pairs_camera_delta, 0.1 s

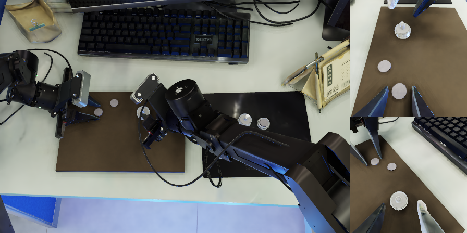R -54 -17 881, -60 -19 77, 61 -74 29, 44. L -192 -13 920, 82 24 52, -2 92 -40, 32. Camera 861, -3 -39 -92

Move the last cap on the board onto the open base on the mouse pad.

R: position x=-8 y=-1 z=+0 rotation rx=+0.0 ry=-0.3 rz=-0.8 grip=+1 | L: position x=-1 y=+1 z=+1 rotation rx=-0.2 ry=-0.6 rz=+0.4 grip=+1
